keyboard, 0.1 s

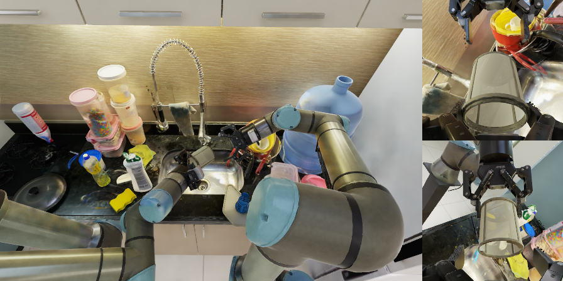R 36 624 520, -87 46 -19, -48 -64 60, 87. L -60 645 475, 28 49 83, 44 70 -56, 78. Camera 928, 1 74 68, 100 -1 0

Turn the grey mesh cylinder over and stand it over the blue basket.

R> f1 L> x40
